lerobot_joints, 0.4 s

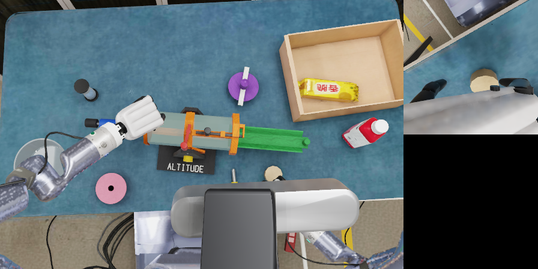R joints 23 -76 -22 -107 -94 71 -75, 229 -233 50, 23 -12 -97, 47 88 0, 79, tips -32 58 154, -33 147 149, -39 82 102, -49 85 83, -67 89 77. L joints -64 -47 -6 -108 84 30 24, 416 144 225, 1 0 -100, 40 -92 0, 22, tips 38 82 140, 43 120 138, 48 81 97, 58 84 76, 74 85 68. Camera 220 1 1124, 17 0 -99, -3 -100 0
{"right_j1.pos": 23.2, "right_j2.pos": -76.0, "right_j3.pos": -22.2, "right_j4.pos": -106.5, "right_j5.pos": -94.2, "right_j6.pos": 70.9, "right_j7.pos": -75.0, "right_grip.pos": 76, "right_thumb_x.pos": -32.3, "right_thumb_y.pos": 58.3, "right_thumb_z.pos": 154.1, "right_index_x.pos": -32.6, "right_index_y.pos": 146.8, "right_index_z.pos": 148.6, "right_middle_x.pos": -38.5, "right_middle_y.pos": 81.5, "right_middle_z.pos": 102.5, "right_ring_x.pos": -49.4, "right_ring_y.pos": 84.8, "right_ring_z.pos": 83.4, "right_little_x.pos": -66.6, "right_little_y.pos": 88.8, "right_little_z.pos": 77.5, "left_j1.pos": -64.3, "left_j2.pos": -46.9, "left_j3.pos": -6.1, "left_j4.pos": -108.4, "left_j5.pos": 84.3, "left_j6.pos": 29.9, "left_j7.pos": 23.8, "left_grip.pos": 21, "left_thumb_x.pos": 37.7, "left_thumb_y.pos": 81.9, "left_thumb_z.pos": 140.2, "left_index_x.pos": 43.2, "left_index_y.pos": 119.8, "left_index_z.pos": 137.6, "left_middle_x.pos": 48.0, "left_middle_y.pos": 81.4, "left_middle_z.pos": 96.6, "left_ring_x.pos": 57.9, "left_ring_y.pos": 83.7, "left_ring_z.pos": 75.9, "left_little_x.pos": 74.2, "left_little_y.pos": 85.2, "left_little_z.pos": 68.4}

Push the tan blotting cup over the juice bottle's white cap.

{"right_j1.pos": 28.1, "right_j2.pos": -80.7, "right_j3.pos": -17.6, "right_j4.pos": -98.4, "right_j5.pos": -89.2, "right_j6.pos": 67.3, "right_j7.pos": -69.3, "right_grip.pos": 76, "right_thumb_x.pos": -32.2, "right_thumb_y.pos": 59.2, "right_thumb_z.pos": 153.9, "right_index_x.pos": -32.7, "right_index_y.pos": 146.0, "right_index_z.pos": 148.6, "right_middle_x.pos": -38.5, "right_middle_y.pos": 81.5, "right_middle_z.pos": 102.4, "right_ring_x.pos": -49.4, "right_ring_y.pos": 84.8, "right_ring_z.pos": 83.4, "right_little_x.pos": -66.6, "right_little_y.pos": 88.8, "right_little_z.pos": 77.5, "left_j1.pos": -64.3, "left_j2.pos": -46.9, "left_j3.pos": -6.1, "left_j4.pos": -108.4, "left_j5.pos": 84.3, "left_j6.pos": 29.9, "left_j7.pos": 23.8, "left_grip.pos": 9, "left_thumb_x.pos": 37.8, "left_thumb_y.pos": 81.8, "left_thumb_z.pos": 140.3, "left_index_x.pos": 43.2, "left_index_y.pos": 119.5, "left_index_z.pos": 137.5, "left_middle_x.pos": 48.0, "left_middle_y.pos": 81.4, "left_middle_z.pos": 96.6, "left_ring_x.pos": 57.9, "left_ring_y.pos": 83.7, "left_ring_z.pos": 75.9, "left_little_x.pos": 74.3, "left_little_y.pos": 85.2, "left_little_z.pos": 68.5}
